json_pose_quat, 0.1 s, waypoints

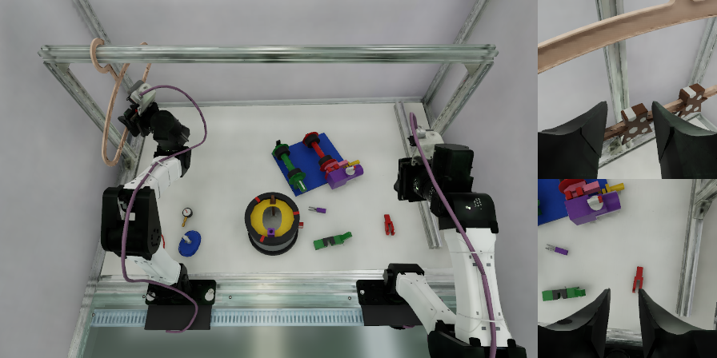R 220 -303 271, 74 7 -67, 9 -100 0, 30. L 438 429 330, 47 86 17, 87 -48 1, 45. Camera -167 16 969, 51 3 -86, -1 -100 -4
{"right": {"position": [0.220, -0.303, 0.271], "rotation": [0.018, -0.911, -0.044, -0.409], "gripper": 0.030}, "left": {"position": [0.438, 0.429, 0.330], "rotation": [0.385, -0.551, -0.332, -0.662], "gripper": 0.045}}

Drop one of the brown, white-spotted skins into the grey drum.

{"right": {"rotation": [0.018, -0.913, -0.047, -0.405]}, "left": {"position": [0.436, 0.429, 0.332], "rotation": [0.385, -0.552, -0.332, -0.661], "gripper": 0.046}}
